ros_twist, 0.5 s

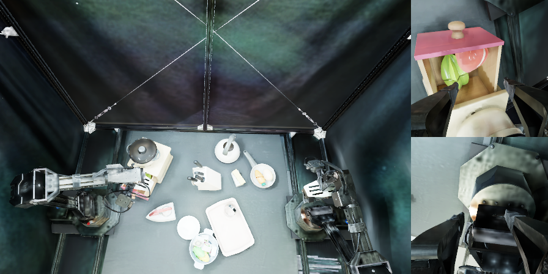R 42 -432 171, -12 11 -99, 21 -97 -14, 50. L 118 299 131, 18 30 -94, 28 90 34, 59. Camera -211 10 1227, 44 -1 -90, 2 -100 2

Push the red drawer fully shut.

right_twist: {linear: {x: 0.000, y: 0.000, z: 0.000}, angular: {x: 0.00, y: 0.00, z: 0.00}}
right_gripper: {position: 0.049}
left_twist: {linear: {x: 0.000, y: 0.005, z: 0.026}, angular: {x: 0.00, y: 0.00, z: 0.00}}
left_gripper: {position: 0.059}
